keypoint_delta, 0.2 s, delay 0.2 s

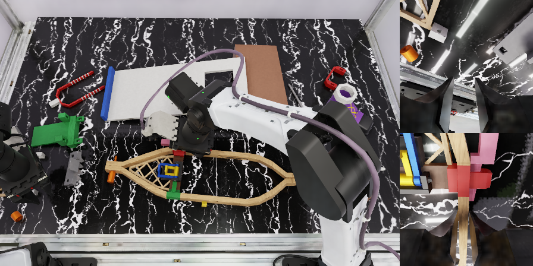R 6 706 301, -26 96 0, 5 1 100, 13. L -349 664 176, -1 100 2, 83 0 56, 28. Camera 724, 1 89 45, 100 -1 0

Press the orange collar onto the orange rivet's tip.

R501501501502500515501500489 L429503465492501510510501480
